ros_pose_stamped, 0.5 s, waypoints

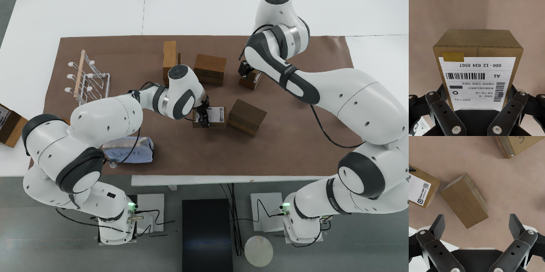R 451 -181 297, 0 0 -100, 47 -88 -1, 88. L 364 -4 99, -2 -31 -95, 100 -2 -1, 85. Camera -140 10 1135, 37 1 -93, -1 -100 -1
right_pose: {position: {x: 0.4514, y: -0.1812, z: 0.2966}, orientation: {x: -0.970, y: -0.242, z: 0.000, w: 0.002}}
right_gripper: {position: 0.0884}
left_pose: {position: {x: 0.3636, y: -0.0037, z: 0.0994}, orientation: {x: 0.704, y: 0.693, z: -0.119, w: 0.106}}
left_gripper: {position: 0.0848}

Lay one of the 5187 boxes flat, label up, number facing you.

left_pose: {position: {x: 0.3648, y: -0.0063, z: 0.0596}, orientation: {x: 0.696, y: 0.699, z: -0.124, w: 0.107}}
left_gripper: {position: 0.0449}
